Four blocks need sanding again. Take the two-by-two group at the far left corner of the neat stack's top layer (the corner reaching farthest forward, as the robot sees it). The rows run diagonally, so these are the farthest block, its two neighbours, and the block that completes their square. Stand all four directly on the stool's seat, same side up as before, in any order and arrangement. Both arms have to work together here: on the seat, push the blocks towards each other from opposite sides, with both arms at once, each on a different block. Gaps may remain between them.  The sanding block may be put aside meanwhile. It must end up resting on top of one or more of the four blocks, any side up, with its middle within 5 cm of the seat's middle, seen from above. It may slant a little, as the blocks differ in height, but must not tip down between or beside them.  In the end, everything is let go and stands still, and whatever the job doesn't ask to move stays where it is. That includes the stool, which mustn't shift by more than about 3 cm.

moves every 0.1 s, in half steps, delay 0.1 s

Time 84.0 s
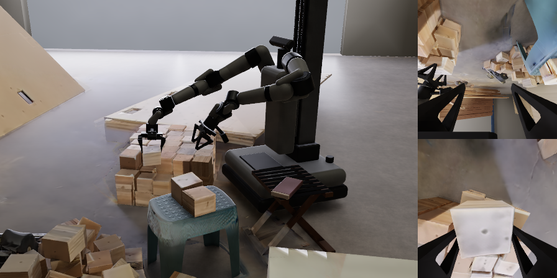C520 R429689725495598482401493488085e506610778 L483662674441580488520501402089e588589650

R513454509500482502490
R534478527500464500490
R545494540500452502490
R560502551500442502490
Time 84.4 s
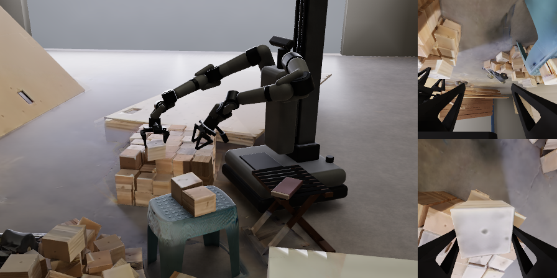C520 R437685726500598481407493464085e506607788 L483662674441580488520501402089e588589650

R565502554500436502490
R566498549500434502490
R562498548500436502490
R561498546500438502490
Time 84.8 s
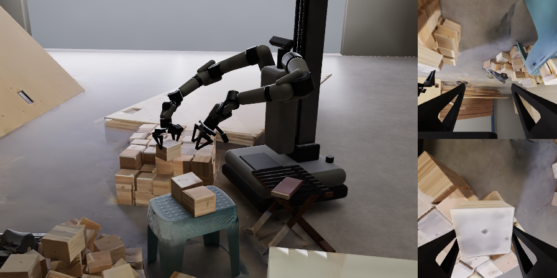C520 R453687734509598482434493425085e508604802 L483662674441580488520501402089e588589650

R563500546502438501490
R558500541502444501490
R550498535500450502490
R534496527500464502490
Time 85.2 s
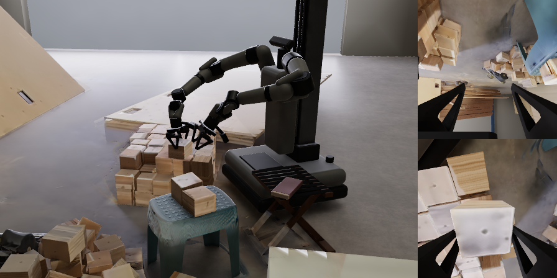C520 R466689741516598488469494405085e510602808 L483662674441580488520501402089e588589650

R520496520500478502490
R506494509499490502490
R501494504
R497494503
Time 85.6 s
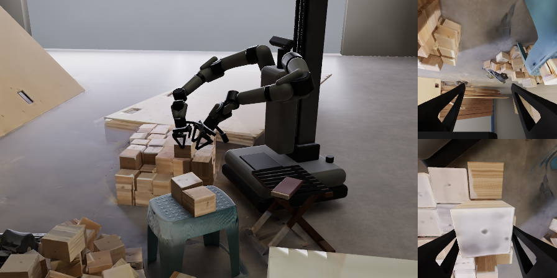C520 R469689744517598490479494402085e511601810 L483662674441580488520501402089e588589650

R497494503
R497494503
R497494503
R496494501
hold
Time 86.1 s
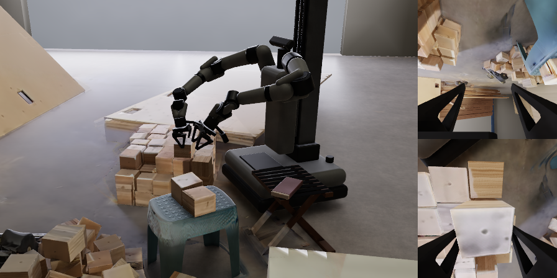C520 R469688744516598490479493402085e511601810 L483662674441580488520501402089e588589650

hold
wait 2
R498510499500502500490
R495518497502504500490
R497524497502506500490
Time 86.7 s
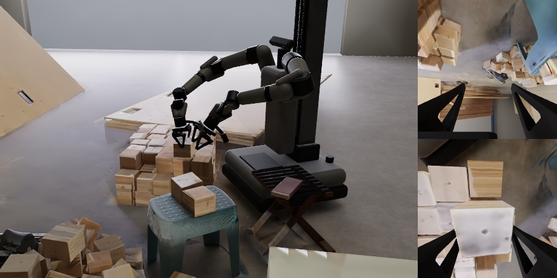C520 R468689744516598490479493403085e511601810 L483662674441580488520501402089e588589650

R499526496
R500522494
R499522496
R499518496
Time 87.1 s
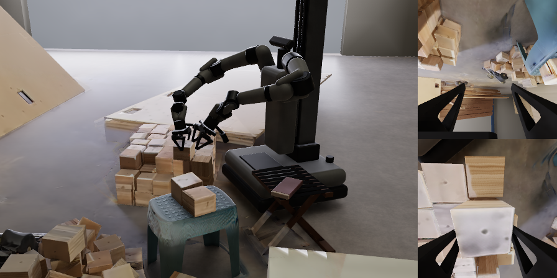C520 R468693744516598490477494403085e510603809 L483662674441580488520501402089e588589650

R499516496
R501510496
R499508496
R501506498
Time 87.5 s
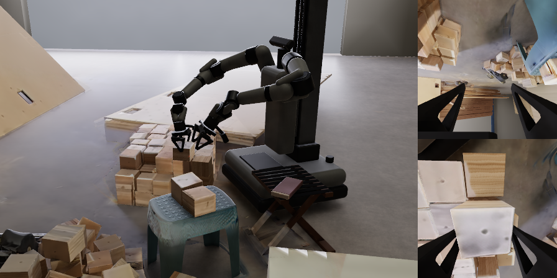C520 R468694744516598490477494403085e510604809 L483662674441580488520501402089e588589650

R501506498
R501506498
R500506498
R501506498
R501506498
R502506500
R502504501
R500504502
R500504502
R502504501
R500504502
hold
R500504502
R502504501502500500514
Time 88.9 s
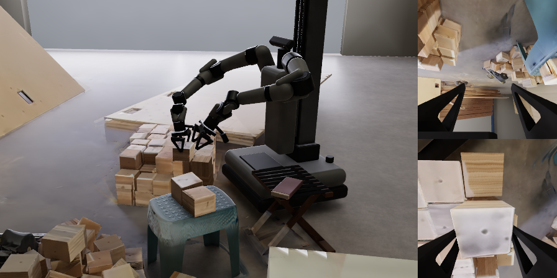C520 R467694743515598490477493403085e510604809 L483662674441580488520501402089e588589650

R500504502500500500505
R500502502500500500505
hold
R500494498
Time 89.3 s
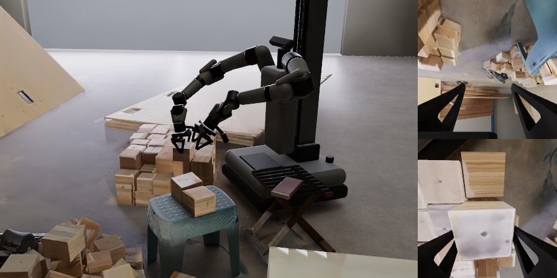C520 R468695743516598490477494403089e510605809 L483662674441580488520501402089e588589650

R498494499
R498496500
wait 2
R498484500
R499474502
R500456502 L497502513498504500500
R501446504 L494504526496506499500
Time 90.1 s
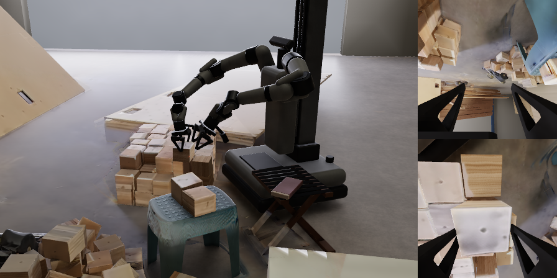C520 R468690742516598489477493403089e510602809 L483662675441580489520501402089e586590650

R487452507498512499500 L486510557492512500500
R478466510493524498500 L481514579490518502500
R458488515484544496500 L475516614488526503500
R443500512478560493500 L471520629486528503500
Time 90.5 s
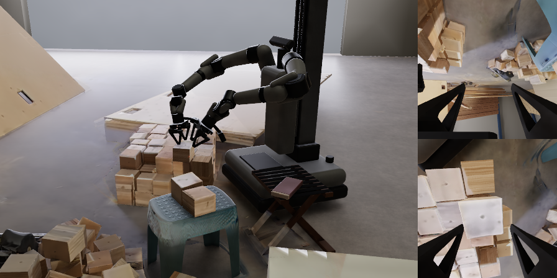C520 R463683743514597481463488408089e512599812 L479664688439578489510494401089e579593652

R433508513473570490500 L469524644484532502500
R432514517470574487500 L469526646484534502500
R428512518470576487500 L469526636484530504500
R428512518470576489500 L471526629484526504500
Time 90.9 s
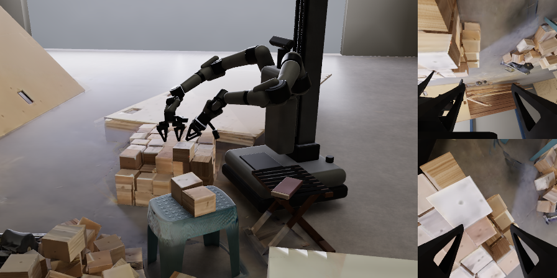C520 R449683744505590456422476442089e512603816 L472668716435576495489484402089e563601659

R427512514470576489500 L482530614490518501500
R430512516470576489500 L486532600494512500500
R430514516470576489500 L492538583496506499500
R429514514468576489500 L496542575
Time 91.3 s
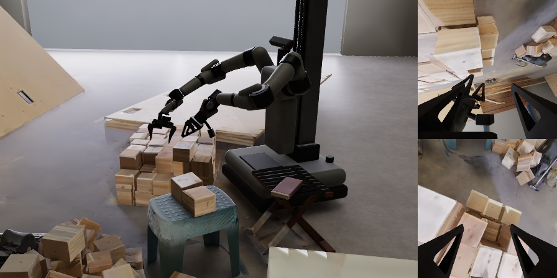C520 R434684746482579441403475496089e513608817 L469674736434575497481479404089e551607669

R429514514468576489500 L498530558
R434516509470572487500 L496520542
R435516504468572488500e493560479 L494510518
R433514505468574488500e493564471 L497506503
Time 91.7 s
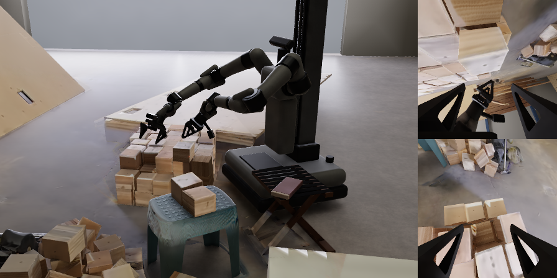C520 R417684749453567443416485552089e511616814 L469678746435576497479478405089e546612674

R445528504472564488500 L499504496
R453538502477554489500 L499502494
R461554500485532491500 L497502495
R468566498492514494500 L499502494
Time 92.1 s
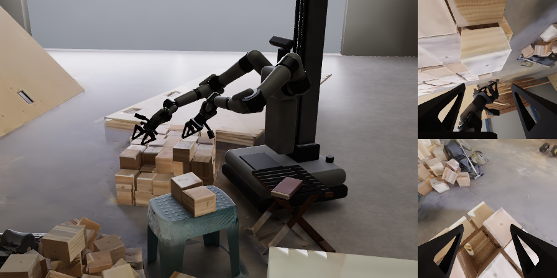C520 R405689752436562455442500581089e510625806 L469678746435576497479478405089e546613675

R482560494 L499502496
R491544490 L499502496
R497520486
R499506490
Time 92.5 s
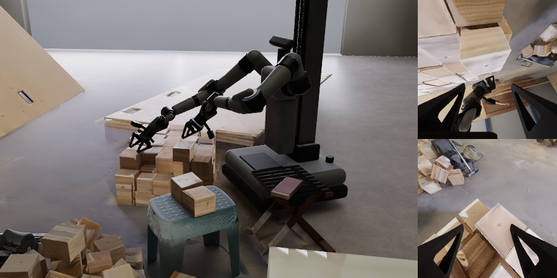C520 R403699753437563455443501582089e508629797 L469678745434575497480478405089e546613675

R501500496
R499498496
hold
R498508490499498502500 L502510500500502502500
R495518481 L501520498500504502500
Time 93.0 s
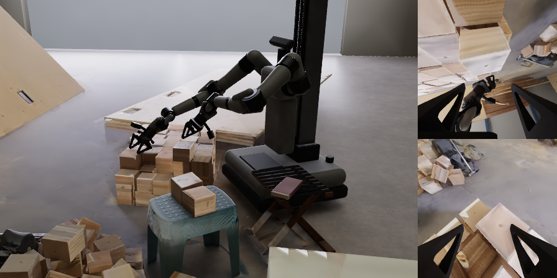C520 R402698752436562455443501582089e508629794 L469679745433574496480477405089e546613675

R496528478 L506530500
R498532476498498500500 L503530497501502498500
R497528482 L502530500
R505534486 L500528502
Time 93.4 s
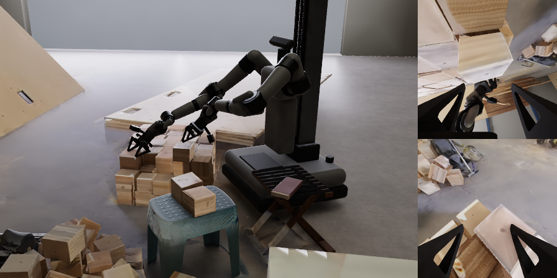C520 R399702750435561455443500582089e507631787 L469685744434575497479478405089e546615675

R508534490 L500526502
R513538495 L501520506
R517536494499498494500 L500512500
R519534495500498492500 L499504494504502499500
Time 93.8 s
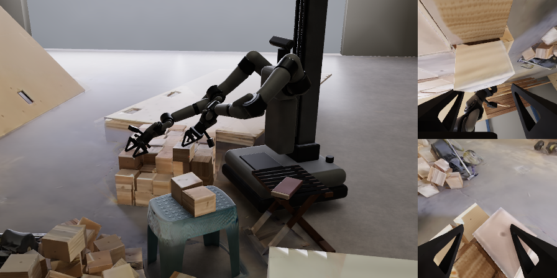C520 R397702750433558454443499582089e508634784 L469689743434575497479478405089e547617675

R521534495500498492500 L498500490506502499500
R521534495500498492500 L497500486508500498500
R528534495500498492500 L497502488510500498500
R532534496500498492500 L500502492512500497500
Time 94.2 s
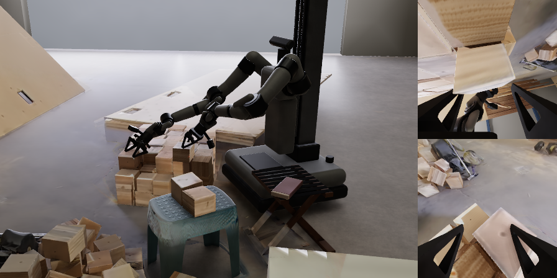C520 R398702748433558453442499581089e508634785 L469690743435576502476483404089e548618674

R531534509502500491500 L498500492514500497500
R531536523502504491500 L498500490514498497500
R533536525502504491500 L498504492512498499500
R535536518504502491500 L499508494510498498500
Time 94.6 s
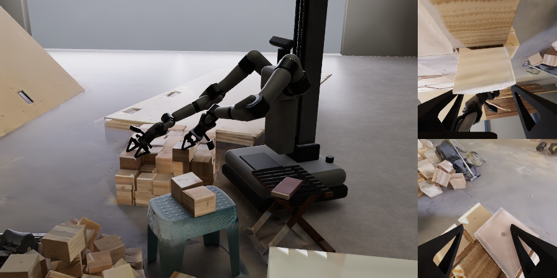C520 R400702748433557453442500582090e508631789 L469691742437577508477491403089e549618672

R541538514504500491500 L499512494506500499500
R544538511502500491500 L498510499506500499500
R546538511502500491500 L497506497
R548540510504500491500
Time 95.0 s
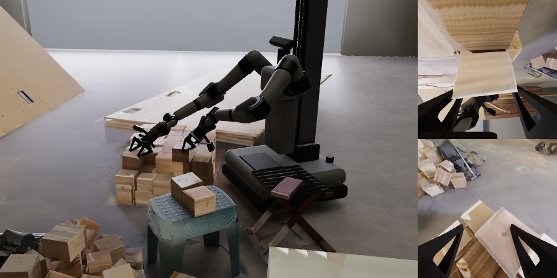C520 R405701748433557452442500582090e509632796 L470693742438577511476495403089e550620671

R547540513504500491500 L498498499
R547540513504500491500 L498498499
R547540513504500491500 L498496499
R548540510504502491500 L497498497
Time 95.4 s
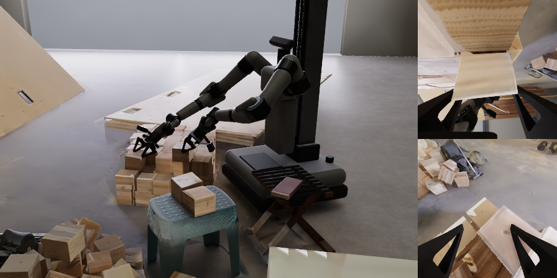C520 R410701747434557452442501581090e511632802 L469693741438577511477495403089e550620671

R548540510504502491500
R548538510504500493500
R544538511504500493500
R540538512504500491500
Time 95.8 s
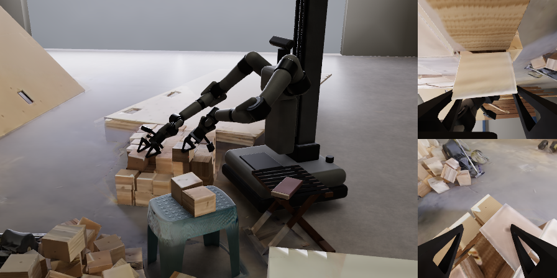C520 R415702746433557452442500581090e512633806 L469693741438577511477495403089e550620671

R533538514504502491500
R524536514504502493500
R522526513504500493500
R521516511504500493500
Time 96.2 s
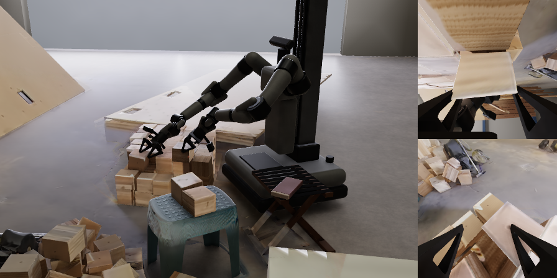C520 R417702746434558452441501581090e513632809 L469693741438577511477495403089e550620671

R517494510502500493500
R510474508503502495500
R485468512
R461466510
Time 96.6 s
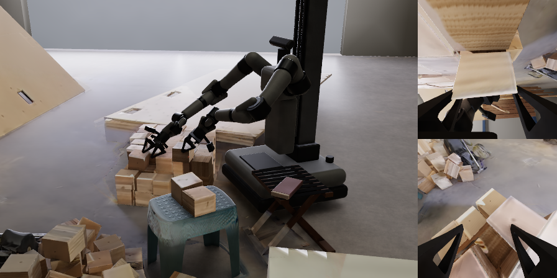C520 R420702747437562453442502581090e513631809 L469693741438577511477495403089e550620671

R443474510
R438482501
R451488496
R465490492
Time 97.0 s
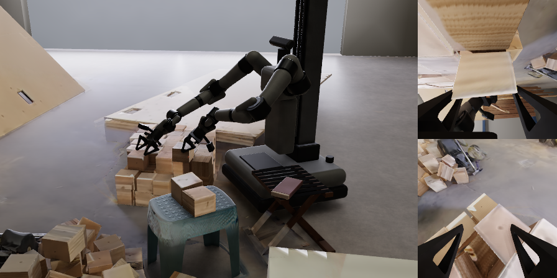C520 R410700750436562454443501582090e511630804 L469693741438577511477495403089e550620671

R480488493
R489486497
R492488500
R492488502
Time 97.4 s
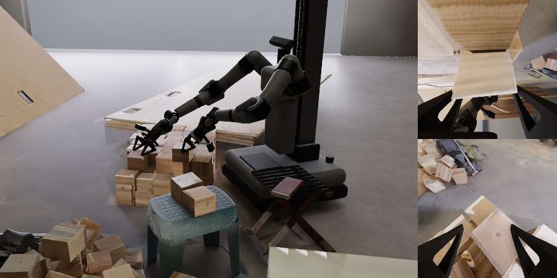C520 R408700749436562454442502582090e509630801 L469693741438577511477495403089e550620671

R493486498
R494486500
R493490504
R496492501
R496496501
hold
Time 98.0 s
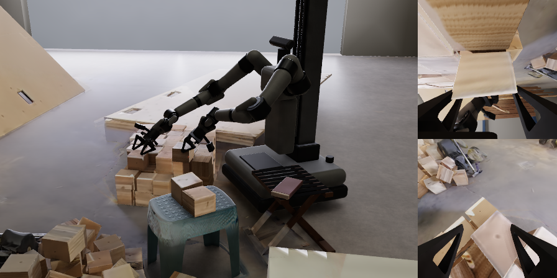C520 R407699748436561453442502582090e509629800 L469693741438577511477495403089e550620671

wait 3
R489502497 L500506500
R477504491 L500512500
R475508482 L500510500
R476510469 L503506503
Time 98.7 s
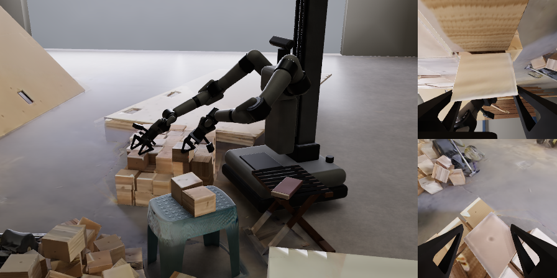C520 R403700750435562455443500582090e508629794 L469694741438577511477495403089e550620671

R486518470 L502500508500502500460
R500528475 L501500506500500500460
R505526478 L501500506500500500460
R509532487 L502502508500502500460
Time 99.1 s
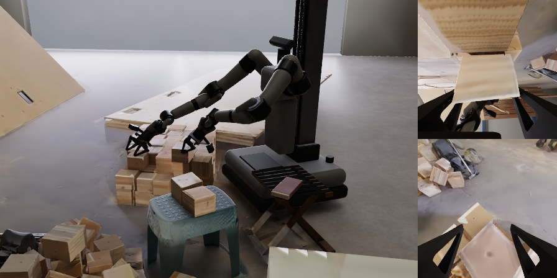C520 R399701747434560454443500582090e507629785 L469694741438577511477495403084e550620671

R511528493 L501488504500500500460
R508516490 L500474502
R512508489 L504450499
R516508490 L504422499
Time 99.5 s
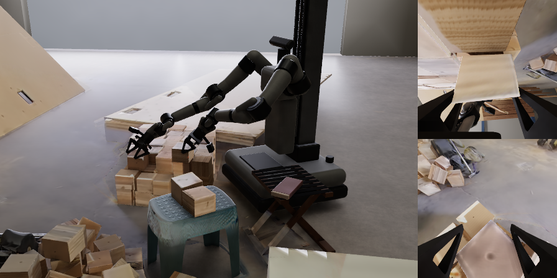C520 R400703747435560454442500582090e507631784 L470692740439578510478495403084e551618670

R520510497 L503418462503494503490
R519510503 L510432427502486501490
R520510507 L524456382501478498490
R521512509 L524456366502474500490
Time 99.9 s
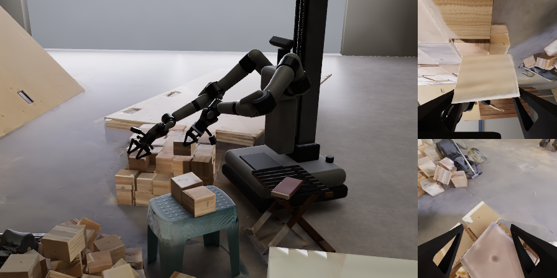C520 R403702744435559453442501581090e507628786 L473681728439579506485496401084e558609662

R527516510 L523450362504474501490
R530518511 L525452364504474499490
R532518512 L528454367504474499490
R534520512 L531454370504476501490
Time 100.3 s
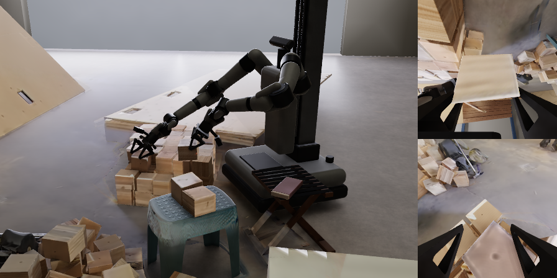C520 R407702744435559452442501581090e508628793 L479675700441580496504497400084e573600653

R536522511 L535458371503478503490
R537524509 L541462370503478503490
R529516509 L547468370502478501490
R519506510 L550470372500478502490
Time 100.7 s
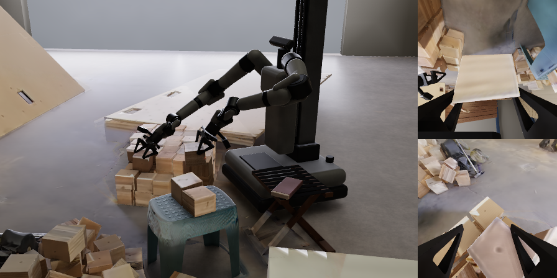C520 R411702744434559452442501581090e509628799 L488670673443581487519498402084e589591650

R509494510 L553474375499480504490
R500482506 L559480376499480504490
R495476505503498497500 L565488374497482505490
R493470504 L569492373497482503490
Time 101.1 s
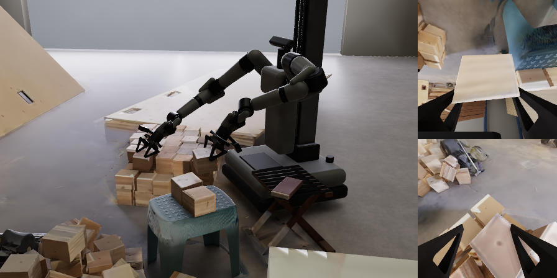C520 R412699745436561453442501581090e509626801 L500668650444580480532498405084e602585650

R502482508512484497500 L571496373497482503490
R513498511523472492500 L572498376497482503490
R519504518535460491500 L572498378495482503490
R518500522541454492500 L572498378495484503490
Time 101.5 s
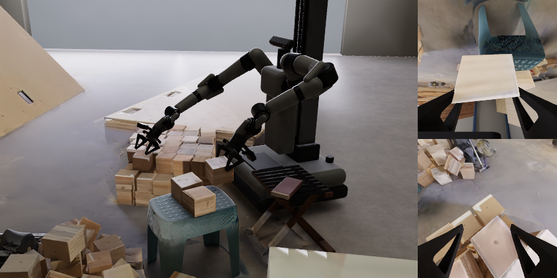C520 R413697747447570452428493569090e508620801 L514669625447579471544496410084e610581652

R519496518543450491500 L555498383497486505490
R520494515543450491500 L539498387497488505490
R520496505537454491500 L497494406497494505490
R517498504531462492500 L467496420
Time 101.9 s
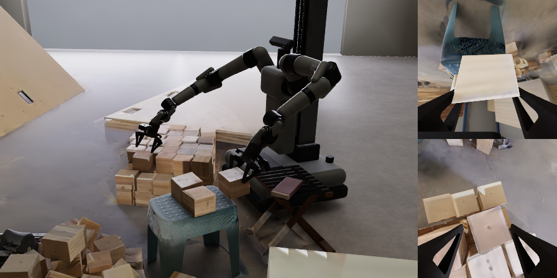C520 R417697751467586460409482537090e507613797 L525669600449578463553494415084e611582652

R513500503521474495500 L454500456
R512502499514480497500 L461506483504504501490
R508502498508490498500 L481506497
R504504499 L485496500
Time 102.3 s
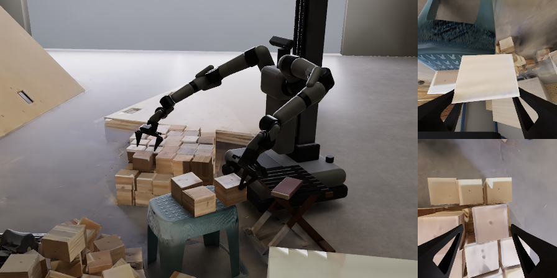C520 R418696753474590466404481522090e506610794 L519671593449578464552494415084e606586649

R503504497 L489492507
R503504497 L491490504
R503504497 L491490504
R503504497 L489492505
R504504499 L490490502
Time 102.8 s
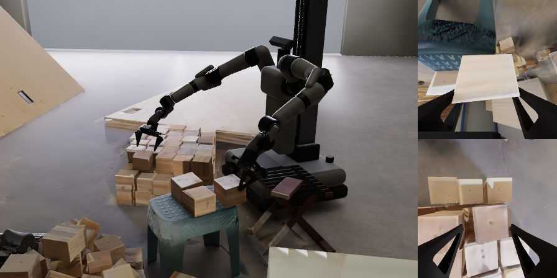C520 R418697752474591467404481522090e506610793 L519670593449578464552495415084e605586649

R502502500 L494492501
R502502500 L497496503
hold
hold
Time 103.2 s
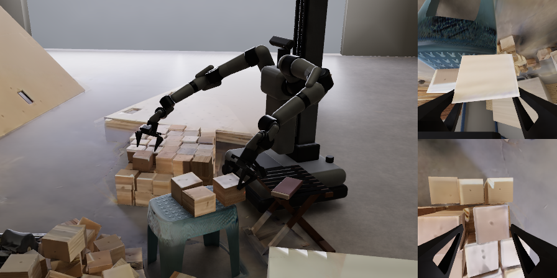C520 R419697752474591467404481521090e506610793 L518669593448578464552495415084e604587649

hold
R497502503501496506500 L493508498
R493502504505492511500 L488518495
R488504509506488517500 L486526495
R485506512507488521500 L493530498
R487516514505494513500 L498526499
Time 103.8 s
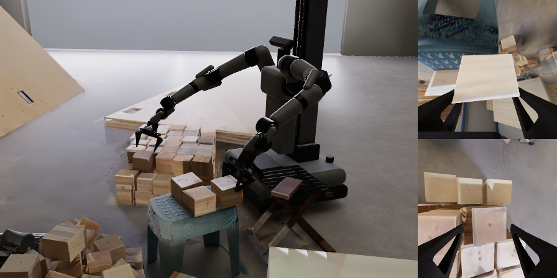C520 R417697752468589468405471513090e506611793 L516673593449578464552495414084e603589648

R496530509 L497520497
R500536506 L497518497
R501530496 L497516497
R494520493 L498510499
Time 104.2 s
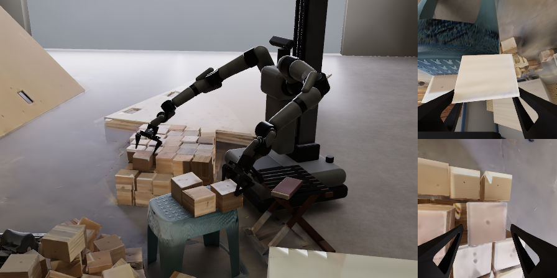C520 R416703754467589470406469512090e506613792 L516676593449578464552495414084e601590648

R487512497 L500506498
R487506497499500496500 L500506500
R490508494499498494500 L500506500
R494514493497498495500 L500504500
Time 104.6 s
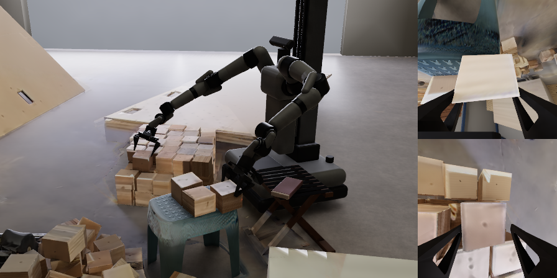C520 R413703755468590470405470512090e506616787 L516676592448578464552495414084e601591648

R499522494498500492500 L500504500
R503526497498500492500 L500504500
R506526499 L500504500
R506522500 L502504500
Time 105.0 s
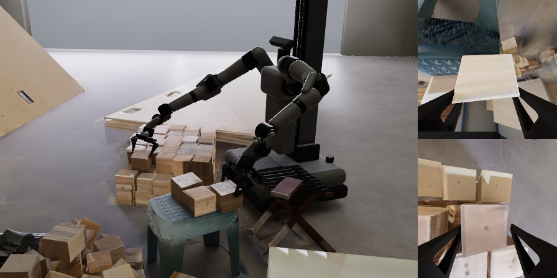C520 R412707754471590468404474511090e505620785 L516676592448578464552495414084e601591648

R501516504499502496500
R498506500
R501504498
R501504498
